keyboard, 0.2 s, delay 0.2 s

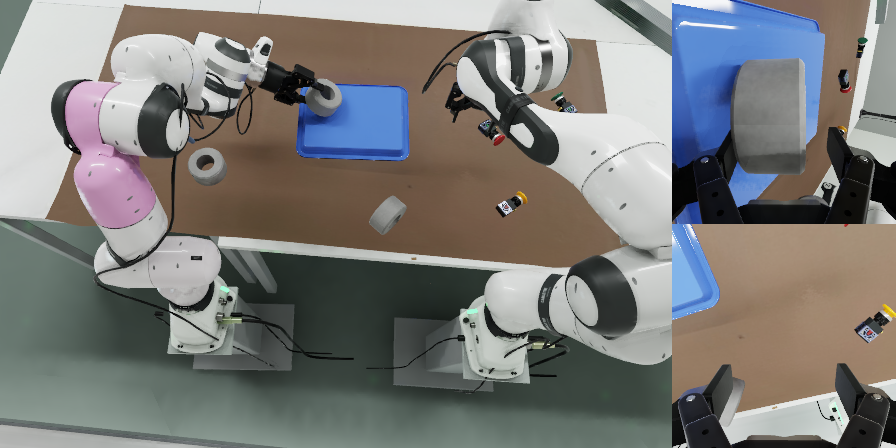R 324 863 575, 1 100 -7, 94 -3 -33, 80. L -52 1026 779, 85 52 -2, 52 -85 -1, 71. Camera 1117, 1 94 35, 100 -1 0

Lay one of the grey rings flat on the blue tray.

R> a41 f22 s31 e5 x1 L> a6 f1
